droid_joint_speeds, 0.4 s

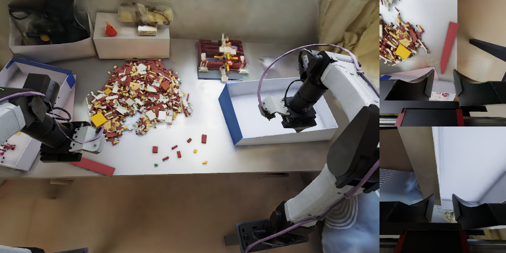R joints -17 104 85 -75 1 -107, 299 -441 108, -9 1 -100, 100 -1 -9, 49. L joints -9 94 67 -62 19 93, 286 240 81, -3 -32 -95, -98 22 -4, 53. Camera 0 28 726, 45 -18 -88, -15 -98 12

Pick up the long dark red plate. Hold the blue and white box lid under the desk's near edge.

[0.00, 0.00, 0.01, -0.01, 0.00, 0.01, 0.45, -0.05, 0.09, -0.01, 0.03, -0.02, 0.14, 0.45]
